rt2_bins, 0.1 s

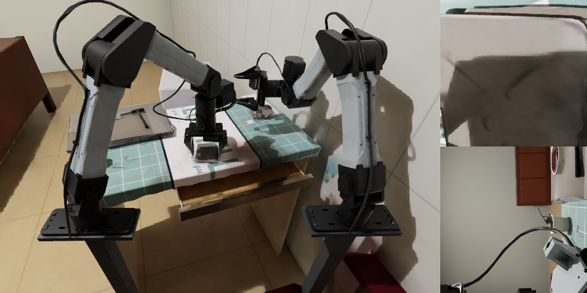R 400 -61 172, 1 100 0, -2 0 -100, 85. L 259 44 23, -1 1 -100, 0 -100 -1, 82. Camera -353 16 521, 79 -2 -62, -2 -100 1

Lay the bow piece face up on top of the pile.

0 128 128 128 128 128 128 31 128 128 134 128 128 128 42
